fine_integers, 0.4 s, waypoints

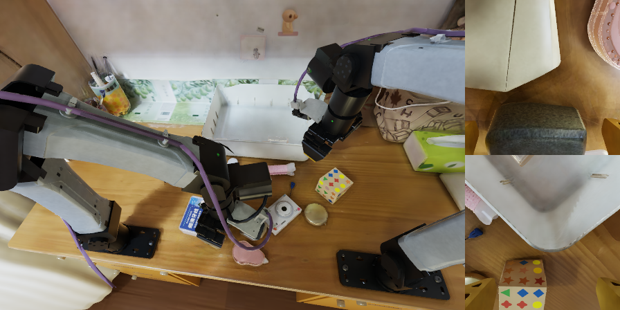R 253 -181 110, 10 1 -99, 74 -67 7, 70. L 72 49 17, 0 0 -100, -96 29 0, 87. Camera -103 -35 543, 57 14 -81, 13 -99 -8
25300,-18089,10996,28347,12626,1538,6997,7246,4916,1694,-18696,25194,11,8667

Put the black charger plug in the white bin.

25388,-18129,11030,28318,12647,1592,6793,7246,4916,1694,-18696,25194,11,8228
